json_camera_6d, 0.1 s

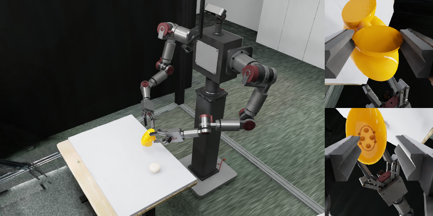R -84 120 1980, 12 83 -54, 77 26 58, 41. L -58 188 1875, -89 14 44, -39 -73 -55, 51. Camera 1346, 0 -83 -56
{"right": {"position": [-0.084, 0.120, 1.980], "rotation": [-0.622, 0.487, 0.613, 0.774, 0.263, 0.575], "gripper": 0.041}, "left": {"position": [-0.058, 0.188, 1.875], "rotation": [-0.241, 0.664, -0.708, -0.392, -0.734, -0.555], "gripper": 0.051}}

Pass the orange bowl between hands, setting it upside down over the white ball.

{"right": {"position": [-0.092, 0.097, 2.000], "rotation": [-0.622, 0.476, 0.622, 0.775, 0.263, 0.574], "gripper": 0.042}, "left": {"position": [-0.063, 0.201, 1.860], "rotation": [-0.348, 0.437, -0.829, -0.394, -0.871, -0.294], "gripper": 0.010}}
